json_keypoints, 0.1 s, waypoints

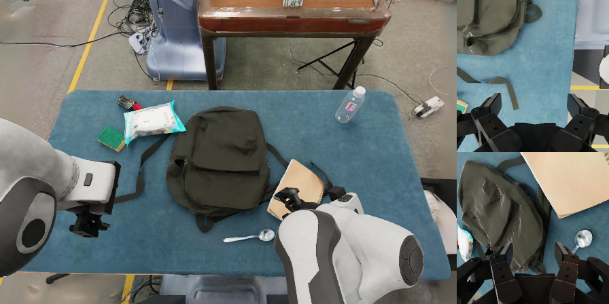R 343 -172 192, 40 37 -84, -75 -40 -53, 56. L 329 245 304, -1 -1 -100, -100 1 1, 85. Camera 215 -40 855, 40 2 -91, 0 -100 -2
{"right": {"points": [295.4, -216.9, 293.0, 371.4, -157.4, 212.3, 314.6, -187.3, 172.2]}, "left": {"points": [330.6, 246.4, 424.0, 276.7, 245.2, 304.6, 381.7, 244.3, 303.4]}}

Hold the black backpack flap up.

{"right": {"points": [289.2, -210.0, 217.2, 365.2, -127.3, 161.8, 329.6, -160.2, 109.7]}}
